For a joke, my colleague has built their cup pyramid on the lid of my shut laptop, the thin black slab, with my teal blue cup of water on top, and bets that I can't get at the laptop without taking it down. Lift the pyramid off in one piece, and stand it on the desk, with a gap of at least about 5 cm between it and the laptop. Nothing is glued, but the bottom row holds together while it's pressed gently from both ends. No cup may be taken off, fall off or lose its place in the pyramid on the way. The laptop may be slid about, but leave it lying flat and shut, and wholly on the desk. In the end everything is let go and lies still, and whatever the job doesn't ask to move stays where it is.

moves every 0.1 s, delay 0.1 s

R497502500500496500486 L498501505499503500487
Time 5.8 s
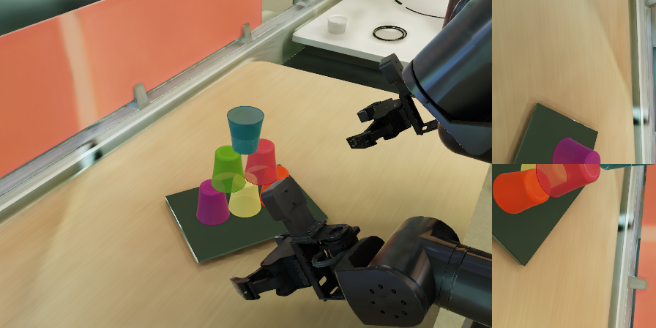C536 R557648482423556532537499593108e673588430 L502653388440560553565498576107e600590311

R494504501500492500487 L495503511499507500487
R490507504501487500490e505506544 L491504519499512500490e459514481
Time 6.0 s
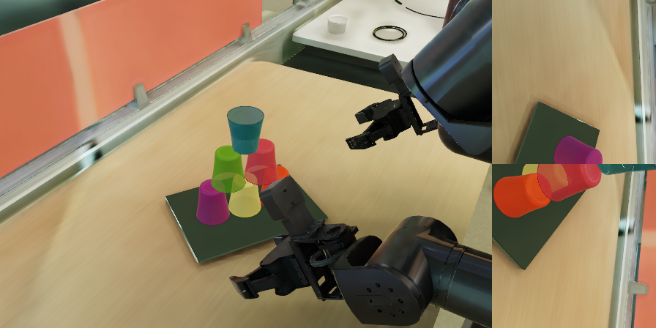C536 R556649482422556528533499594101e674588432 L501654389441560554567498574101e597591310

R487509504501484500500e503507553 L488506524498515500500e448517480
R485510506501482499500 L485505526497518501500
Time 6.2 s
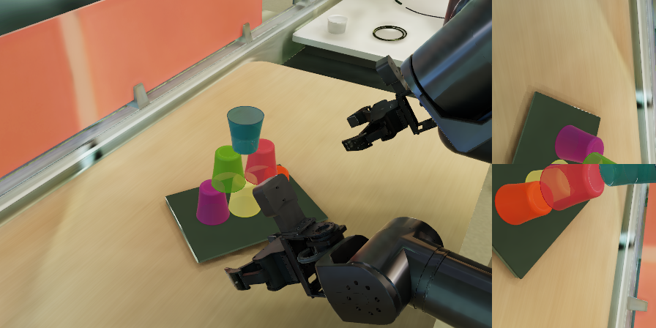C536 R554651482419556520524500597095e674590440 L500655393447561559573498568095e590593307

R484510506501482500500 L486504528498517501500
R485509508501482500500 L485504527497517501500
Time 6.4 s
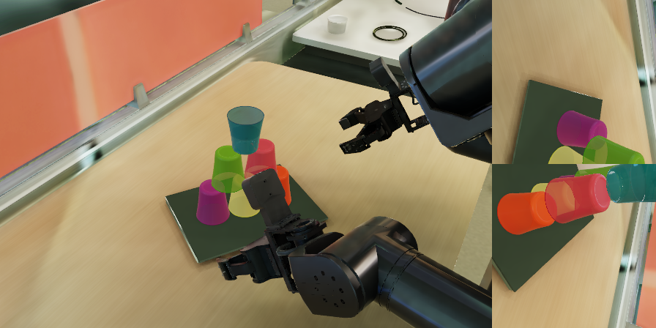C536 R551653482418556509510500599095e673591449 L497656398455562564581499558095e580597305

R485510507501482500500 L485505527497517501500
R484509507501482500500 L484504527498517501500
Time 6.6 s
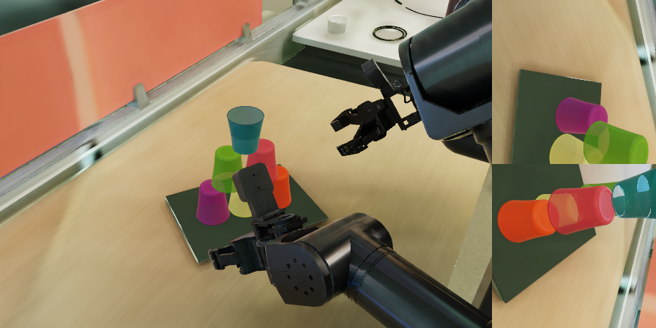C536 R548655483417556498497500600095e671593457 L495657404463563568588500548095e570600305

R484510505501482500500 L485505527498517500500
R484509506501482500500 L484506527497517501500
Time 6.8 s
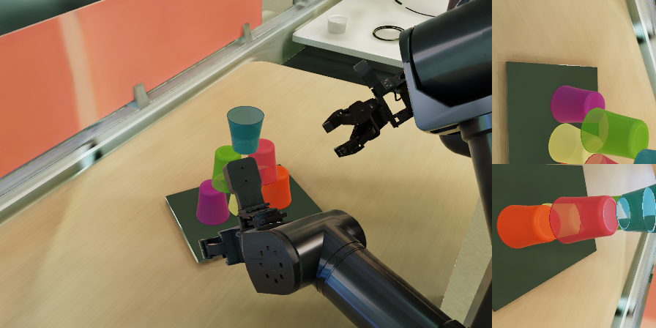C536 R546657483418556487484500599095e668594465 L493659409472564571593501536095e560603306

R484510506501482500500 L484505527497517501500
R483510506501482500500 L485505527497517501500
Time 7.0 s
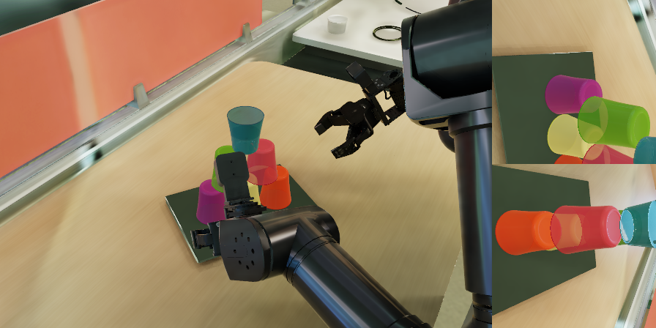C536 R543659484421556476471500596095e664596472 L490660415481566573597501525095e550604308

R483510505501482500500 L484505526497516501500
R483510505501481500500 L484506527498516501500
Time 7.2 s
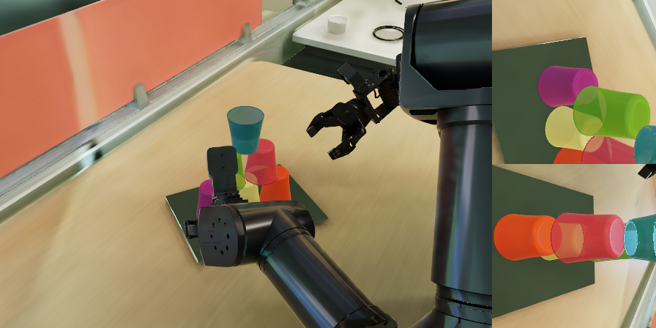C536 R540661484425557466458500591095e658597478 L488661420490567573599502513095e541605312

R483510505501481500500 L484505527498517501500
R483510506501482500500 L485506526497517500500
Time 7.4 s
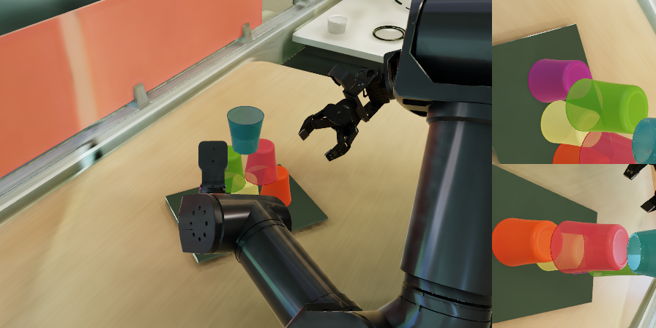C536 R537664485431557455446500584095e651599483 L485662425499568573600502500095e533605317

R483509505501483500500 L484506526497516501500
R483510504500483500500 L485506527497516501500
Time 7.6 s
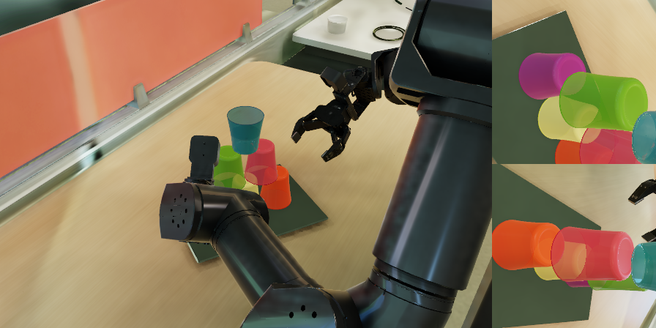C536 R535666485438557447435500576095e644601487 L483664430508570571599501488095e526605322

R483509502500484500500 L488506525498515500500
R487505503501490500500 L490504517499509501500
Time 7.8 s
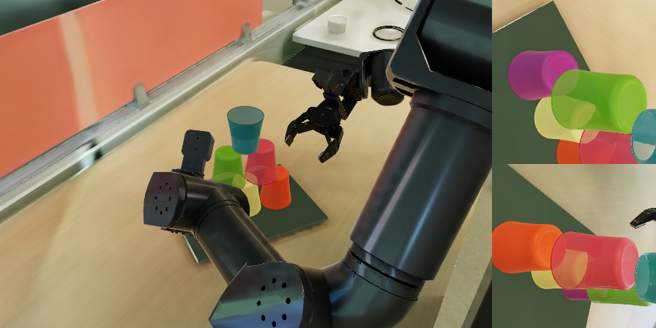C536 R532668485445557439426500567095e636602489 L481665435516571569597501476095e520604329

R489504502501491501500 L492504513499507501500
R492505499500491500500 L495505513498508500500
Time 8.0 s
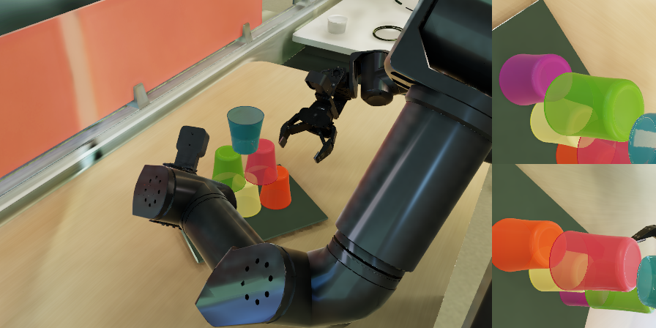C536 R530669486449557436421500562095e630603491 L479666438520571567596502470095e516604334

R492505499500492500500 L495504513498508500500
R493504500500493500500 L496503511499506500500
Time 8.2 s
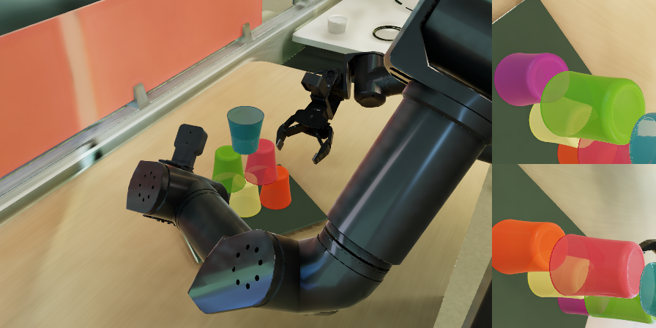C536 R529670486454557432418500557095e625603491 L478667441524572565594501465095e514603338

R494503500500495500500 L496503508500505500500
R495502499500496500500 L498503506499504500500
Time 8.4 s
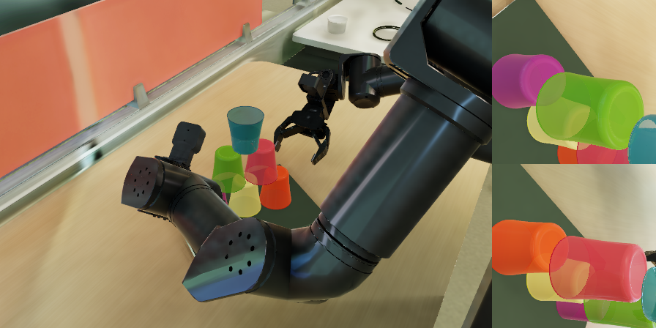C536 R528671486457557430415500553095e621604492 L477668443527572564592501461095e512603341

R497502498500496500500 L498504506499504500500
R496503498500496500500 L500503507500504500500
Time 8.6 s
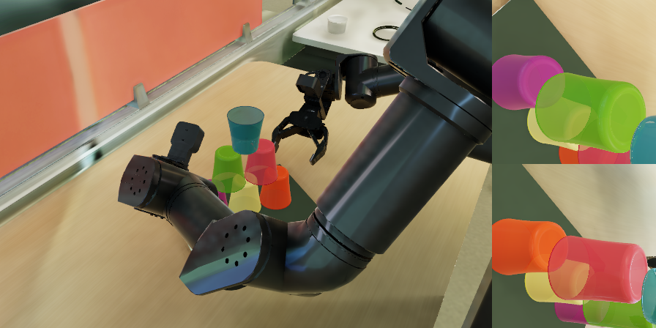C536 R527672485459557429414500550095e619604492 L477668444528573563591500458095e511602344

R496503498500495500500 L499504506499504500500
R497502498500497500500 L499503504
